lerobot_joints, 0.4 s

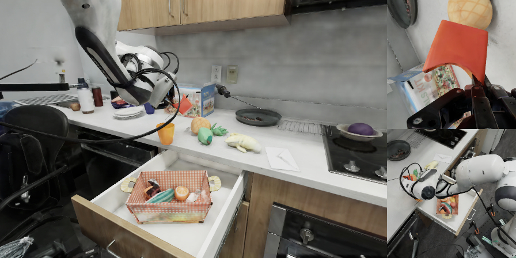R joints 11 20 14 -110 -88 166 20, 674 329 351, 75 13 -65, -66 18 -73, 6. Camera 169 -334 556, 64 67 -36, 72 -69 -1
{"j1.pos": 11.3, "j2.pos": 20.0, "j3.pos": 13.6, "j4.pos": -110.0, "j5.pos": -87.5, "j6.pos": 165.7, "j7.pos": 20.1, "grip.pos": 7}

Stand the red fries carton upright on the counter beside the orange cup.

{"j1.pos": 14.0, "j2.pos": 26.9, "j3.pos": 14.1, "j4.pos": -102.5, "j5.pos": -99.7, "j6.pos": 166.0, "j7.pos": 53.2, "grip.pos": 0}
